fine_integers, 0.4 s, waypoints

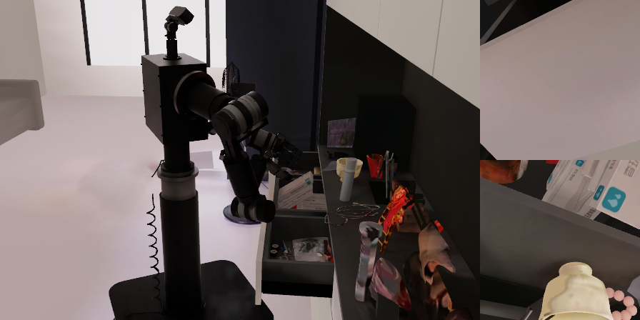R 439 -107 88, 63 -48 -61, -72 -65 -22, 114, tips -110 -42 144, -161 -173 131, -134 -193 129, -108 -212 122. L 483 415 -83, 91 29 -30, 29 -96 -4, 114, tips -112 41 144, -161 174 130, -135 196 130, -109 215 121. Base. Camera -484 -1761 821, 36 87 -34, 92 -38 0
43876,-10676,8818,23888,-12198,12929,11400,-10985,-4164,14383,-16123,-17324,13059,-13406,-19265,12948,-10790,-21206,12177,48333,41525,-8325,-23588,-3156,-17217,11400,-11162,4105,14422,-16067,17405,12995,-13532,19587,12959,-10918,21535,12134,0,0,0

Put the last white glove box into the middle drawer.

41072,-20137,9999,24967,-11026,11944,11400,-10986,-4171,14381,-16116,-17317,13064,-13399,-19256,12952,-10784,-21199,12181,48330,41525,-8325,-23598,-3129,-17212,11400,-11169,4138,14410,-16053,17390,13004,-13522,19575,12968,-10857,21458,12173,0,0,0
